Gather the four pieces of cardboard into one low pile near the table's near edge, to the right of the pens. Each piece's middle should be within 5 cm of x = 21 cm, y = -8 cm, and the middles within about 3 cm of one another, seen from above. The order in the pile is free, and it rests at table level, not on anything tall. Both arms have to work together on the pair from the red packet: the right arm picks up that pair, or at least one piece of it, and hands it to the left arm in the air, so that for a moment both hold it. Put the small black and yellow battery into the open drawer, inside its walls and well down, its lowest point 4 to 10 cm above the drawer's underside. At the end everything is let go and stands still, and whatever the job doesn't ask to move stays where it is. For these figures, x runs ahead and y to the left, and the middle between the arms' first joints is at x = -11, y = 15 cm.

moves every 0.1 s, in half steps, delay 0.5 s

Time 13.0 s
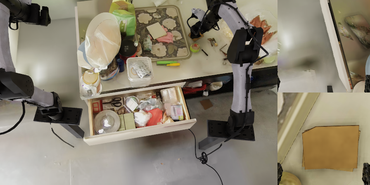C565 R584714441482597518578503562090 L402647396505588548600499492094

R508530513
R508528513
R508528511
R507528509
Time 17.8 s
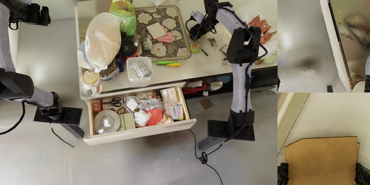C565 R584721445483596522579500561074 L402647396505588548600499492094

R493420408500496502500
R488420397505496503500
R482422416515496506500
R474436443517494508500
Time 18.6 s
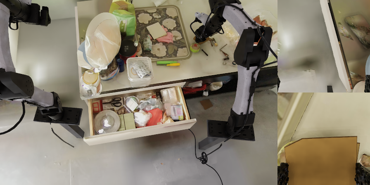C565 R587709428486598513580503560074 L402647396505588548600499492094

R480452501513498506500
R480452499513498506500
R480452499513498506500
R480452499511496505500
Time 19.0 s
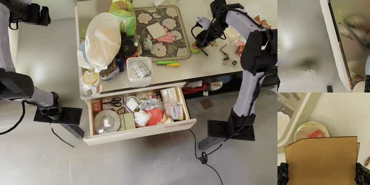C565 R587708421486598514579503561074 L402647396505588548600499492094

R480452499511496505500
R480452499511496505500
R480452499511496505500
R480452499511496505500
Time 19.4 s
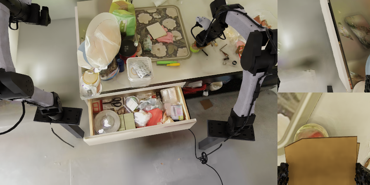C565 R586708421485598515579502561074 L402647396505588548600499492094

R480452499511496505500
R484456498511496505500
R490466497507498505500
R496486499
R495500497
R497504496
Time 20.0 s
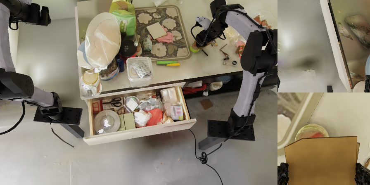C565 R586707421485598516579502562074 L402647396505588548600499492094

R497504496
R497504496
R495504497
R497504496
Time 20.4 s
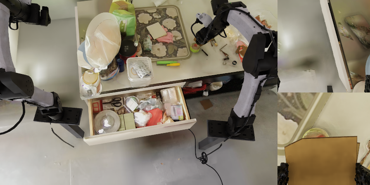C565 R584701421484597521578499563074 L402647396505588548600499492094

R497504496
R497504496
R497504496
R497504496
R496504488
R495506478
R494510438498498502500
R489510407501496504500
R484508385505494503500
R480506388509494505500
R483522407509496507500
R486538425509496505500
R489560461507500505500
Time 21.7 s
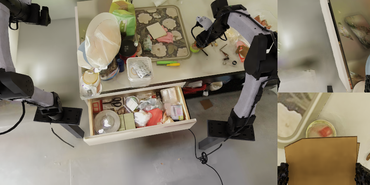C565 R585703414484597518578501563074 L402647396505588548600499492094

R490572483507500505500
R491566505507502505500
R492560513506500503500
R490546517505500503500 L508500497502502500500
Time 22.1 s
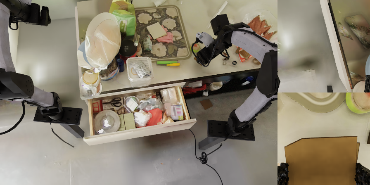C565 R583705393483597518575501566074 L402647396505588548600499492094

R491542511 L516498496502506498500
R495534505 L560494482509520495500
R494528501 L607490467515534490500
R495526497496500501517 L655480452524550485500
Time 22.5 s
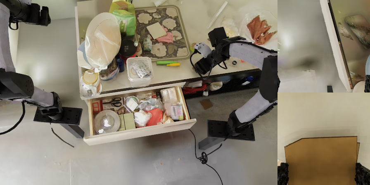C565 R583714388483597519575501566074 L402647396505588548600499492094

R497528494496500501517 L673468448531554480500
R497528492494500501511 L679466449533556475500
R499528492 L679468453531554474500
R497518494 L678468459531552474500
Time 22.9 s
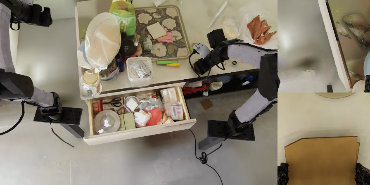C565 R582717390482596522575499566074 L406648395508588547599499486094

R497512494 L677466464533548473500
R499480494 L674470472533542473500
R499450494 L671470480535538473500
R502418498496502501500 L670490501531524474500
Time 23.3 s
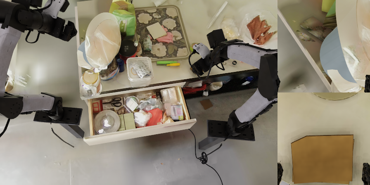C565 R582717390481596523575499566090 L436646384532580550587496452094

R508400501496506501500 L672514519525514476500
R546428510490526497500 L670540535521500477500
R583462519479544497500 L668550545519492477500
R628496533471568494500 L664552550519486475500
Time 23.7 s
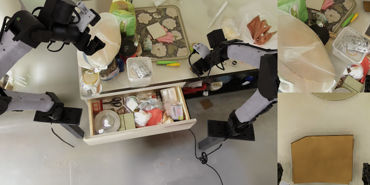C565 R582717390481596523575499566090 L463645375554573543567494426094

R649514544467582492500 L667548552517484473500
R656526549464588491500 L666548550516482472500
R656524551466592491500 L666550548516482472500
R656522549466592491500 L668540547516484470500
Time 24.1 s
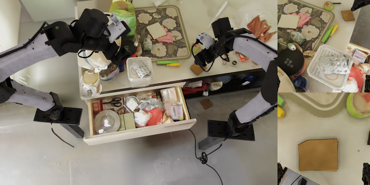C565 R583701394481595526578498562090 L492654373565566539553498415094

R656522545467592492500 L672526549518484467500
R646524534465588493500 L674522549517484465500
R637526526465584495500 L672528545516484468500
R610526509465570497500 L663538538512486472500
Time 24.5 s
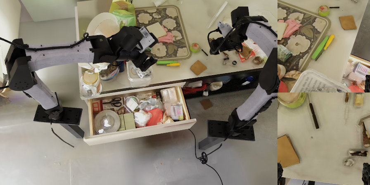C565 R605700404492597522597503526090 L517672378564564543555501416094

R588528496467560496500 L652542536511486476500
R560528480469542498500 L627534531511488478500
R541530474472532500500 L607530526510488483500
R526530468474520500500 L573516518508490485500
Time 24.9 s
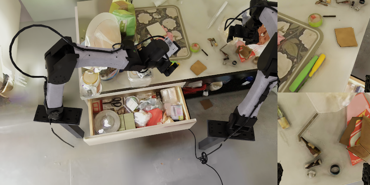C565 R628699417502599515598501480090 L542687383566558548558502419094

R520530469478514499500 L553508515505490489500
R516532470480508499500 L525502509503492494500
R515530474482506498500 L515500506501492496500
R517530477484504498500 L504506501502494498500
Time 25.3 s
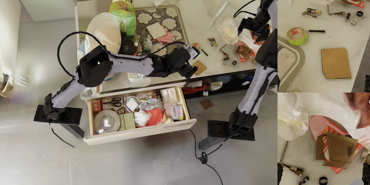C565 R641699423505600508589499454090 L566698388568551553561501421094

R515530480484504500500 L504510499502494498500
R515530480484504500500 L504512499
R515530480484504500500 L504512499
R516532482486504500500 L504512499
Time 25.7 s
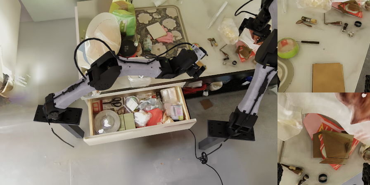C565 R642699421505600505587498450090 L574699390570546555562500422094

R516532482486504500500 L504512499
R516532482486504498500 L504512499
R516532482486504498500 L504510499
R518532481486504498500 L506504499
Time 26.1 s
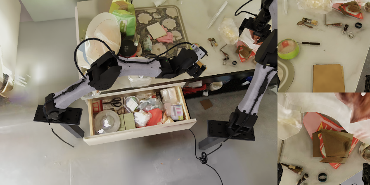C565 R642699421505600504587497450090 L574699390569546555563500422094

R516532482486504500500 L504494501
R516532482486504500500 L505488503
R516532482486504500500 L505486503
R516532482486504500500 L505486503
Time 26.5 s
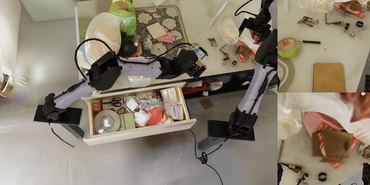C565 R642699421505600504587497450090 L574700390568546556563500423094

R516532482486504500500 L505486503
R514530482486504500500 L504486501
R510518486490502499500 L504486501
R505506491 L504488501
R501496496 L504488501
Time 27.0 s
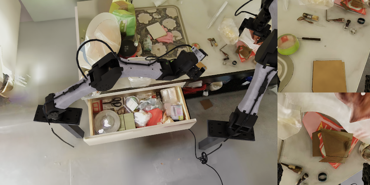C565 R642699421505600504586497450090 L574702390568547557564501423094

R502496498 L504490501
R502496498 L504490501
R502496498 L504490501
R502496498 L504490501
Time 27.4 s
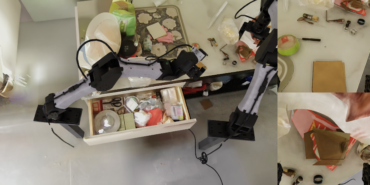C565 R643703419505600498586495449090 L574701390568546557564500423094

R502496498 L504490501
L504490501
L504490501
L504492501
L502496502
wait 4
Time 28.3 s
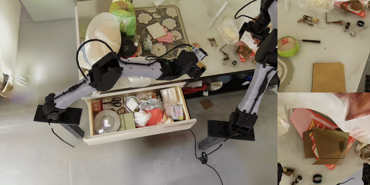C565 R644703419505600498586494449090 L574700390568545557564500423094

R500502498500500500495
R502504498500500500495
R503522492500502498500
R504540485
R506560485502504498500
R510554499510504497500
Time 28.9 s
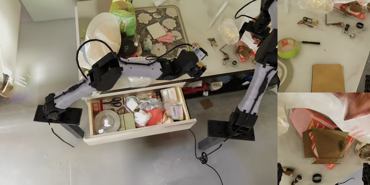C565 R644703419505600497586494449089 L574700390569545557564500423094

R513538518520504495500
R512528527521502493500
R508514529521502493500
R506508527520502495500
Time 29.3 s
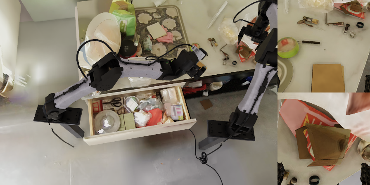C565 R643710415504599491586492449086 L574700390569545557564500423094

R503510524516502496500
R503512520514502496500
R502512518512502496500
R502512518512502496500
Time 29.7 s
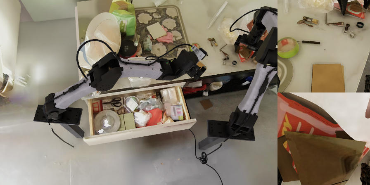C565 R644720412504599489585491448086 L574700390569545557564500423094

R502512516510502497500
R502512516510502497500
R502512516510502497500
R502512516510502497500
